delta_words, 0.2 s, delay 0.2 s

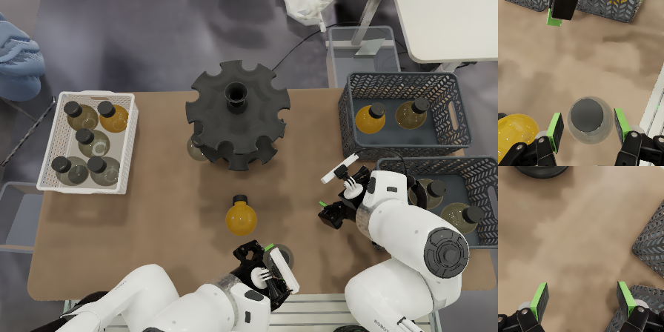R 213 754 184, -19 87 46, 78 -15 61, 85. L 65 757 26, 58 72 38, 55 0 -84, 64. Camera 862, 0 95 32, 100 0 0

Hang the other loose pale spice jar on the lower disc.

L right 6 down 7 away 5 tipaway 0 close 32
